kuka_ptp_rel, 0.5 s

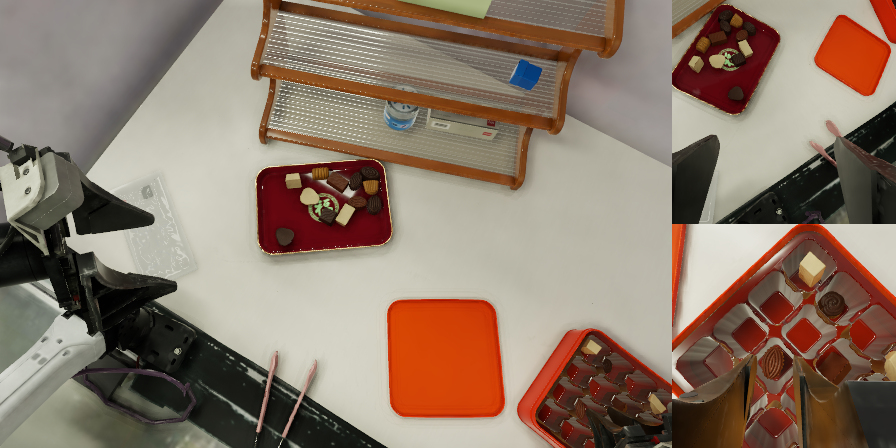R joints -41 81 43 -36 -52 -71, 265 -389 84, 66 47 -58, 59 -81 1, 26. L joints -2 35 69 -68 35 5, 135 213 319, 70 -56 -44, -50 -83 24, 86. Camera 150 -2 761, 23 14 -96, 51 -86 0

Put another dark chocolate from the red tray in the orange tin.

R: PTP_REL {A1 9.66, A2 -7.38, A3 1.97, A4 -2.57, A5 3.06, A6 8.87}
R: GRIP(25.1)
